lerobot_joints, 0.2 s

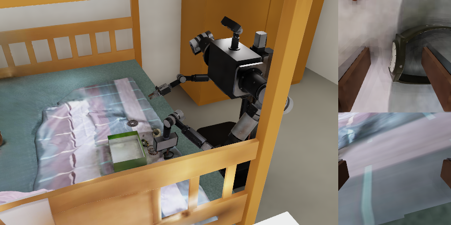R joints 67 -78 -75 -114 33 27 1, 401 -483 71, 93 -2 -37, -14 -94 -30, 74. L joints -124 -90 146 -89 -34 97 24, 510 149 35, 2 -21 -98, -100 -8 0, 42. Camera 959 1473 1308, -28 -78 -56, -94 34 0
{"right_j1.pos": 67.2, "right_j2.pos": -78.4, "right_j3.pos": -74.8, "right_j4.pos": -114.2, "right_j5.pos": 32.6, "right_j6.pos": 27.2, "right_j7.pos": 1.5, "right_grip.pos": 100, "left_j1.pos": -123.6, "left_j2.pos": -90.4, "left_j3.pos": 145.8, "left_j4.pos": -89.4, "left_j5.pos": -33.6, "left_j6.pos": 96.8, "left_j7.pos": 23.8, "left_grip.pos": 57}

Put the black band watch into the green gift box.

{"right_j1.pos": 67.2, "right_j2.pos": -78.4, "right_j3.pos": -74.8, "right_j4.pos": -114.2, "right_j5.pos": 32.6, "right_j6.pos": 27.2, "right_j7.pos": 1.5, "right_grip.pos": 100, "left_j1.pos": -122.2, "left_j2.pos": -91.5, "left_j3.pos": 144.3, "left_j4.pos": -88.6, "left_j5.pos": -31.6, "left_j6.pos": 97.2, "left_j7.pos": 25.3, "left_grip.pos": 55}
